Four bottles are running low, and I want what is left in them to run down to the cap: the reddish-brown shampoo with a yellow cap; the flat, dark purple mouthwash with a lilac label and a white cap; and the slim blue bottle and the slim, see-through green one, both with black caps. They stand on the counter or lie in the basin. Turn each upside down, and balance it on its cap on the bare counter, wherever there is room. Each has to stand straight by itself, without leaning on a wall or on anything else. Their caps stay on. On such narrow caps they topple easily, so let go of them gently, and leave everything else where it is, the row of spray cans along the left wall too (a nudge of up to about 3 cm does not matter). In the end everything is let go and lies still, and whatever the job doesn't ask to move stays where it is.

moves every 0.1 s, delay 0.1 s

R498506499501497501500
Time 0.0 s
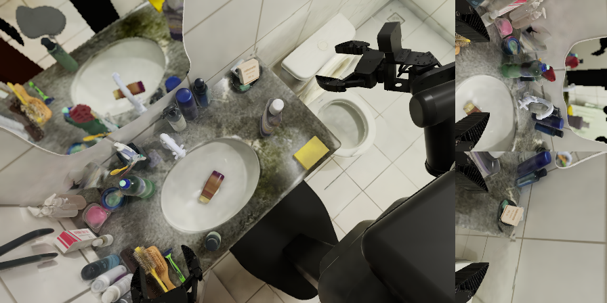C578 R571671352432558545556501583105e647660258 L463670223464558573590502543105e554631129

R496513498502494503500
R492528489501487504500
R486538482501481505500e527484491
R480545469499477505500e530483502
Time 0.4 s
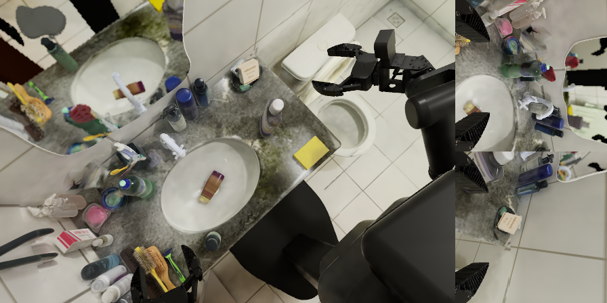C578 R566676349422551536542501591105e649658254 L463670223464558573590502543105e554631129

R476549459497474504500
R471545452497476508500
R471541451498481512500
R477537457500488515500e496502498
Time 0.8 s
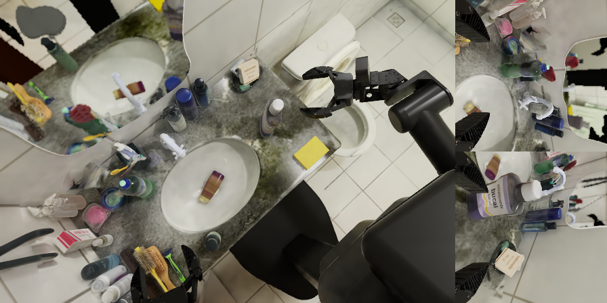C578 R555692333409542507509503600105e656655255 L463670223464558573590502543105e554631129

R482534464502493516500e494504501
R490528475502496512500
R494520484501498508500
R497509495501500504500e498502506
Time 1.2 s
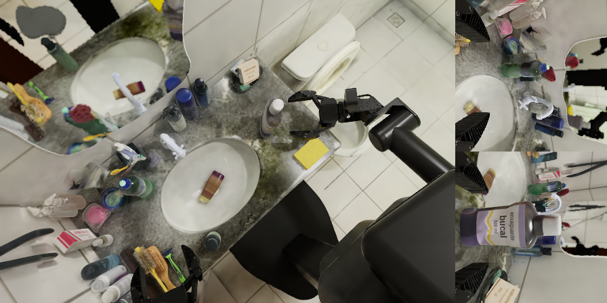C578 R549703321403523499499500600105e653656255 L463670223464558573590502543105e554631129

R499505498e503499506
hold
hold
hold
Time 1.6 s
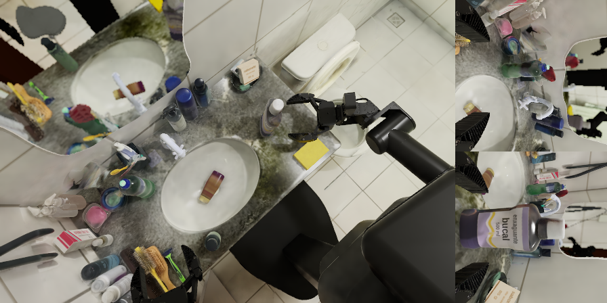C578 R548705320402521499499500600105e653657256 L463670223464558573590502543105e554631129

hold
R497501500
R494501501
R487502501e500501513
R482503502e498502516
R477505499500498500500
R474505500
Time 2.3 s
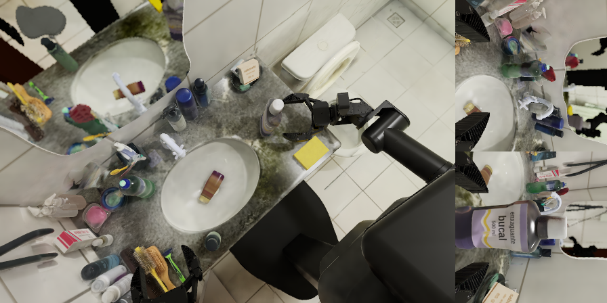C578 R543706321402521499499500600105e652657259 L463670223464558573590502543105e554631129

R476504501
R480503500
R487502500e499501512
R491501500e503499513
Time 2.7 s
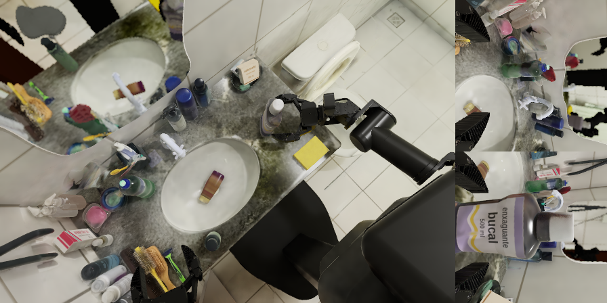C578 R534707321402521499499500600105e648660262 L463670223464558573590502543105e554631129

R496502499500499500460
R497500499500499500460
R499500500500500500460
R499499500500500500460
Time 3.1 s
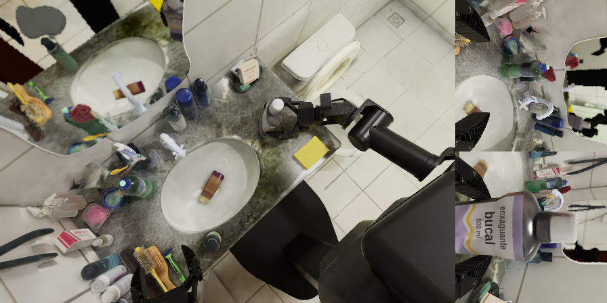C578 R533708321402521498498500600087e648660265 L463670223464558573590502543105e554631129

R500499500500500500460
R500499500500500500460
R500499500500500500460
hold
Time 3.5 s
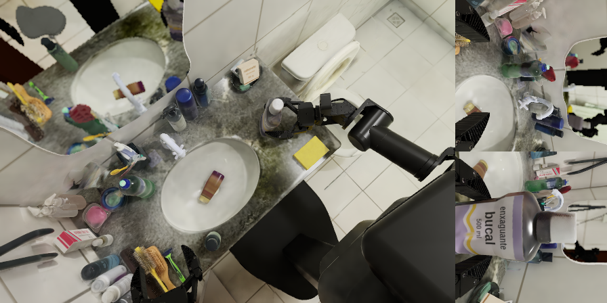C578 R533708320402521498498500600086e648660265 L463670223464558573590502543105e554631129

R500495500 L501501499499501503467
R500491501 L501502498498501506467
R500480500498500501490 L505507496496503513470e508464484
R500473498496500502490 L507509495494505520481e507452479
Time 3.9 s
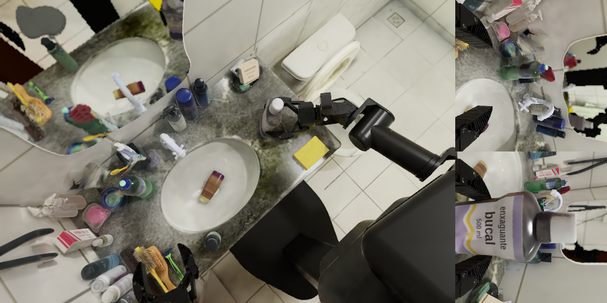C578 R533706320402521498498501600086e649659264 L462670223459556572590511542084e556627127

R501469490490501505490 L515517492490507524495
R502470483484501508490 L516518492489507529500
R503477475476501510490e509494484 L518519492489508530500e492469488
R504483471471502512490e507494481 L518520490489508530500e484477487
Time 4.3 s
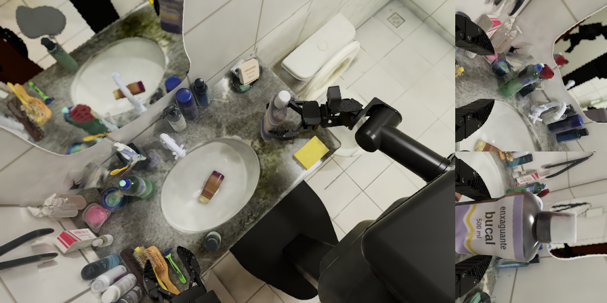C578 R533694316401512496499520598086e653657260 L464673220443544570579554530072e559612122

R505488467468502512490 L521520490488509531500
R504489466466502512490 L520520489489508531500
R504488468465501512490 L521519490489508531500e494506499
R504487469465501511490e509491484 L520519490489508532500e492510500
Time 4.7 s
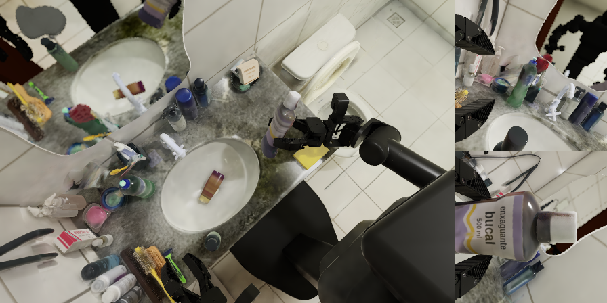C578 R535688303400493498494562578086e655655251 L471678216434525571546588510072e556609120

R504486471466501510490e512489487 L523521491488509532500
R504488470466500509490 L523522490488508532500
R504488473465500509490 L522523491489508532500
R504487476464501509490 L521524493488508532500e495528509
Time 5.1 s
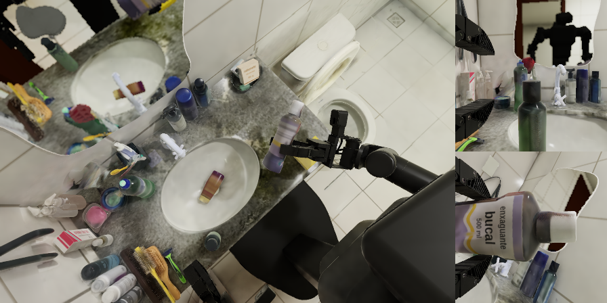C578 R537683293402479508484591538086e658651245 L480684212437505577498600491072e556615122

R504488478464501508490e511487489 L518526495488508532500e491531510
R503488479465501508490e513487493 L520526499488510533500
R502491479466500508490 L516528500487509533500
R502491480465500509490 L513528500487508533500
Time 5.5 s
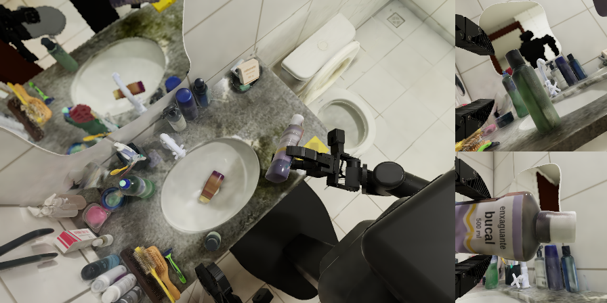C578 R538678286406476522473596489086e661647239 L489693211449491586449583479072e555628127

R502494484465500510490 L510528502487507532500e484537521
R501496486465500511490e505496501 L508529502486507533500e478537522
R500500488465499512490e505500509 L510529506486510533500
R499502485466497513490 L507529505487509532500
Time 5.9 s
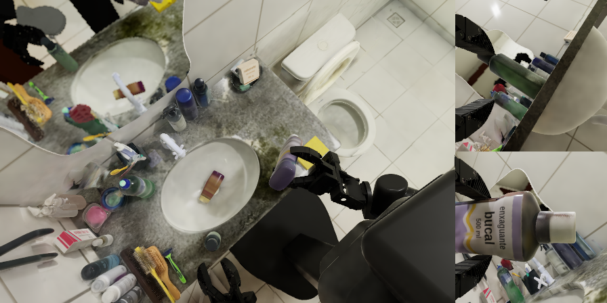C578 R539676281410477536459572445086e662644236 L494704211466487593414545474072e550643137

R498503488467497514490 L503524504489506528500
R498505491467497514490 L501521503490505523500e477524525
R497509493471496514490e494512517 L500514502493503515500e479515515
R497513492474496513490e492515521 L501510502496503509500
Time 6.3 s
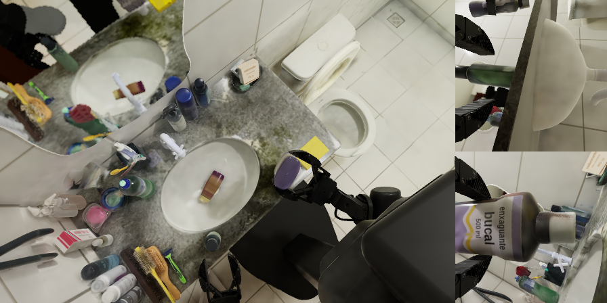C578 R540678279413479545451529418086e661646239 L496713213479492597402506479072e544654148

R497515494481496509490 L502505502498502504500
R497513493487497507490 L499502501
R498511497494499504490
R498508497
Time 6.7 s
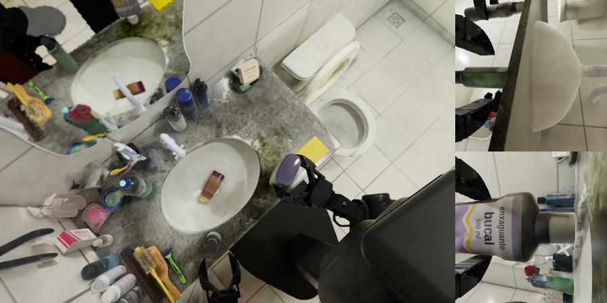C578 R539684277414480547452501412087e658651244 L497715213481493598402500481072e541656150

R499503499e498504508
Re500502507
R499499499
hold
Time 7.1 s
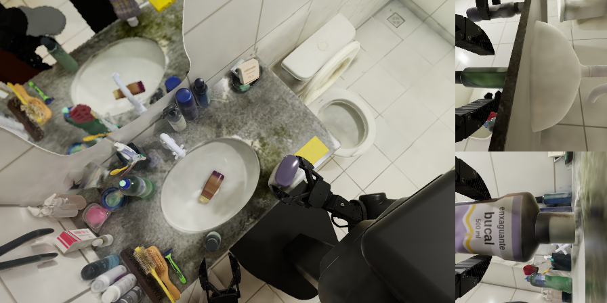C578 R539686277414480547452501412087e657653246 L497715213481493598402500481072e541656150

hold
R500498499
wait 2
R500501500
R500503500
R499507500500500501490
R499508500
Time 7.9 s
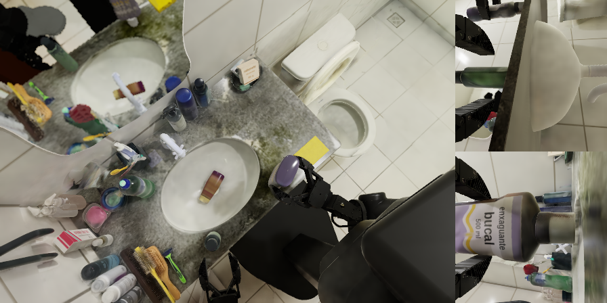C578 R539686277414479547452500412087e656653247 L497715213481493598402500481072e541656150

R499509500e493506509
R500508500501500500490e495506510
R499505499
R499503500
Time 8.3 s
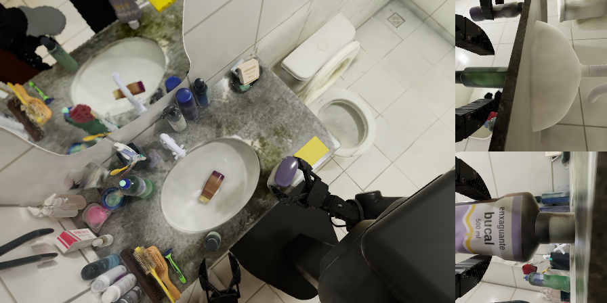C578 R539689277414478547452500412087e654655249 L497715213481493598402500481072e541656150

R500502500500500500520
R500502500500500500520
R500502500500500500518
R500503501500500499510
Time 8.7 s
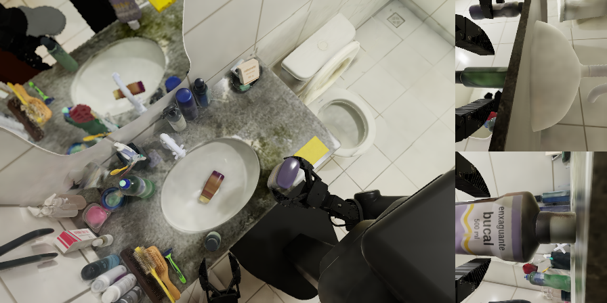C578 R539689276414477546452500412099e653656250 L497715213481493598402500481072e541656150

R500502500
hold
hold
hold
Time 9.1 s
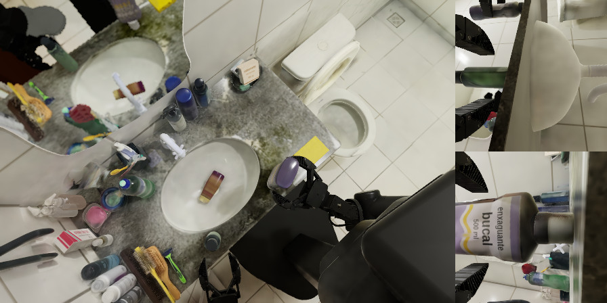C578 R539690277414478546452501412106e653656250 L497715213481493598402500481072e541656150

hold
R503501499 L500500503
R506501497 L499499505
R514503493 L498498511
R520505491 L497498516
R526507487 L497497522
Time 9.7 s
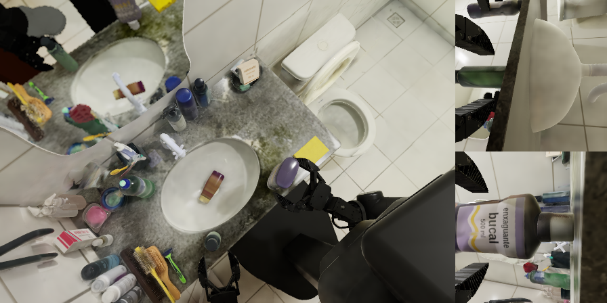C578 R542690274414477546453500412106e655655249 L496714216481494598402500481072e541656150

R530506485 L495497525
R528504486 L496496523
R524503489 L496497520
R516500493 L498497514e493500499
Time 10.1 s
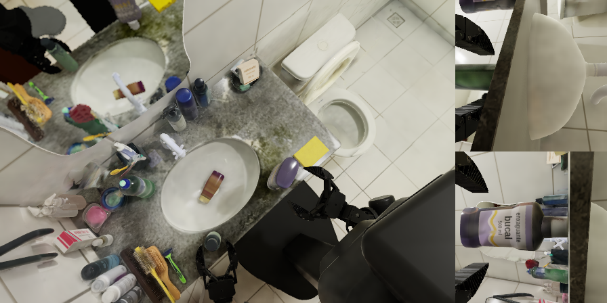C578 R553691268414477546453501412106e658652247 L494714224481494598402500481072e541656150

R510500496 L498498510e492500498
R505499499e503499505 L503499507500502500460
R502499501e501501506 L502499505501501500460
L501499502501500500460
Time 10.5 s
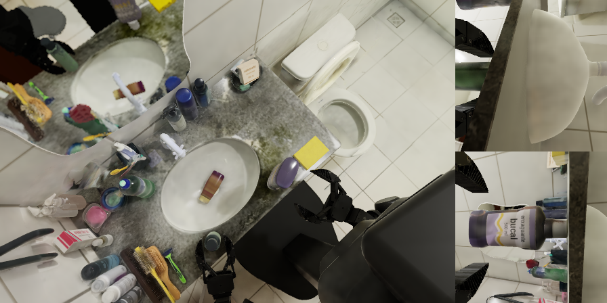C578 R557691267414478546452501412106e660650247 L494713227481493598402500481057e539656149

L501500502500500500460
L501500502500500500460
L501500501500500500460
L501500501500500500460
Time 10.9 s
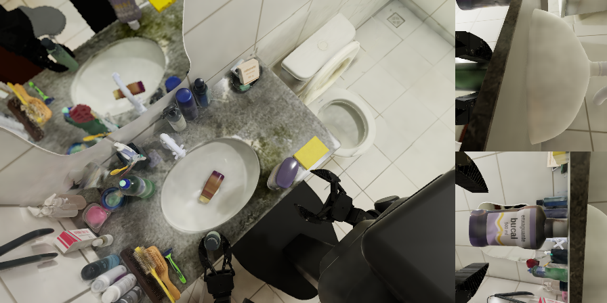C578 R556691267414478546453501412106e660650248 L494713228481493598402500481045e539656150

hold
hold
hold
hold
R502499503503500499460 L500495500
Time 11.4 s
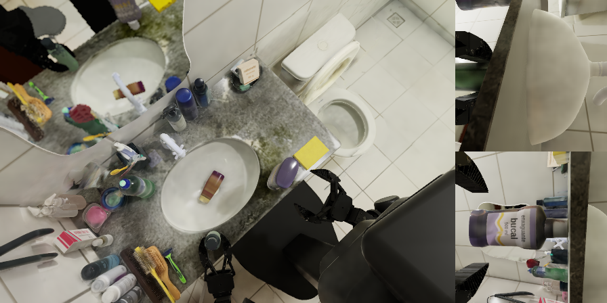C578 R556691267414478546453501412106e661650248 L494713228481493598402499481045e539656149

R504499506506500497460 L500490500
R510498515512500492463 L501478501502498499490
R515496521518500489477 L502470502503496498490
R518494530525500485494 L506462508508491495490e516481480
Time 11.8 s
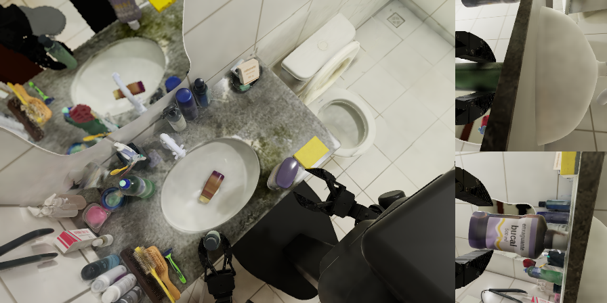C578 R558690270412479543454515413068e665647250 L494708229479492597402501479045e542652145

R517494536529500482500 L506458512511486492490e521484488
R510495541531499481500 L506459519516485485490
R503497542532498482500 L501461522520483480490
R491499545533498483500 L489463523522486475490
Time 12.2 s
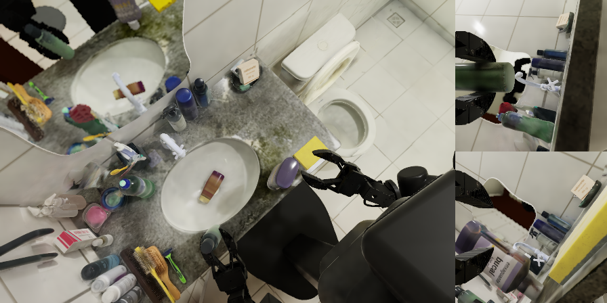C578 R563689284407486534465560428065e674638255 L494692234457481588411522461045e550647141

R483503546533498483500 L480464521522490472490e488497491
R473503547533498484500e491513506 L471467518522493471490e472498485
R467505548533498485500e484520507 L471471519523497471490
R459505549534499486500 L467474516524497471490
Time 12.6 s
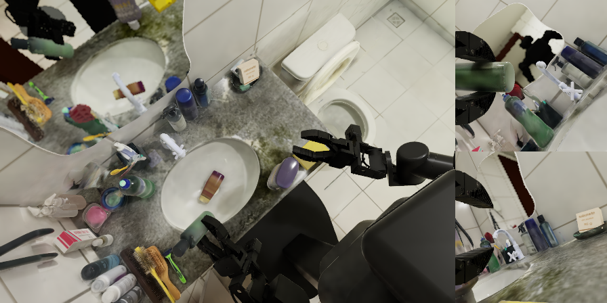C578 R555693301403497525488593464065e674639259 L483680241435480573436567461045e548646139

R453507548534499486500 L464476513524497471490
R450507542534499487500 L466481510525497472490
R450508539534499488500 L467483508526496474490
R450509534533499488500 L468489505528494475490
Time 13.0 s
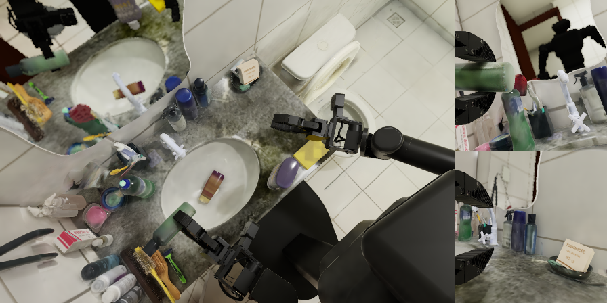C578 R537697319403506523509599514065e663650265 L469675244423488563475596488045e542646137

R451509531533500488500e458526514 L468492503529493477490
R453509525533500488500e458523510 L469496502529493478490
R454509523533500488500 L469497501529493478490
R458508519533501488500 L472500499530493479490e498508510
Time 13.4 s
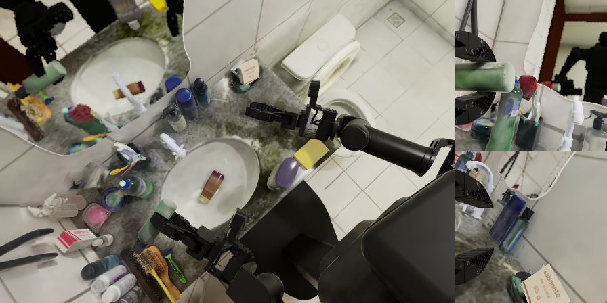C578 R518702330405512527526576559065e647659271 L456675245414495551510596527045e542649141

R461507515533501488500 L474502497531493480490e496508509
R465507509532502488500 L477506497532495482490
R467506508533502488500 L479509495533494484490
R472506505527501490500 L480515492532494483490
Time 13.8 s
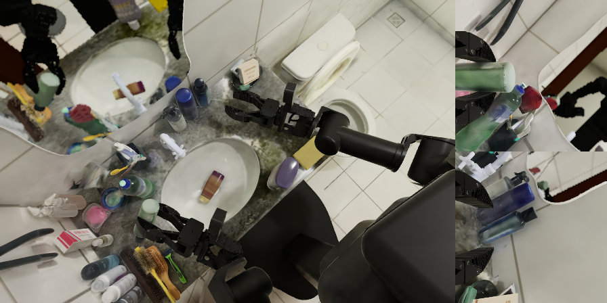C578 R503705336408514536539533586065e633664276 L447678244409500542532566568045e542652145

R477506505522501492500 L482516493532494483490e489507506
R485505504515501494500 L483517493530494485490e482506504
R490504501509501496500 L485519497527496487490
R496502501504501498500 L489520498520497490490
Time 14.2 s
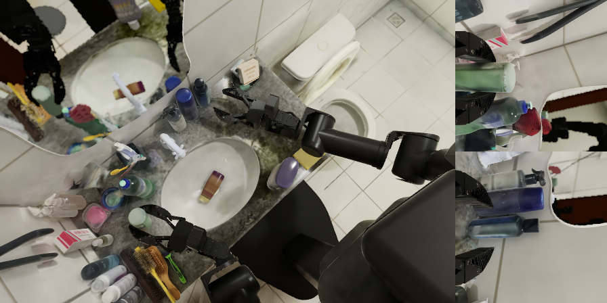C578 R495706338410512541542503591065e625665279 L441685242407505536536520591045e540655148

R499502499e500498509 L491519497514497492490e487505505
R500502500e502497510 L495514499508498496490e481502499
L499509502
L501505503
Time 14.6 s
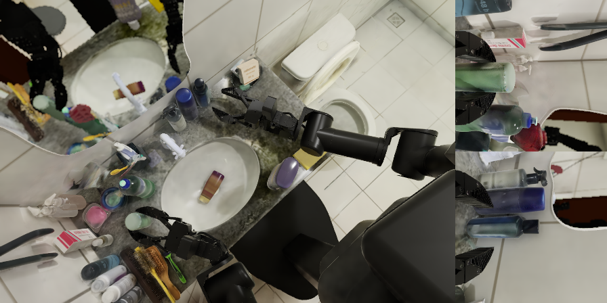C578 R494706338410512542542501591065e624664281 L438692241406507533533501594045e537657151

R501502501 L499502501
R501502501
hold
hold
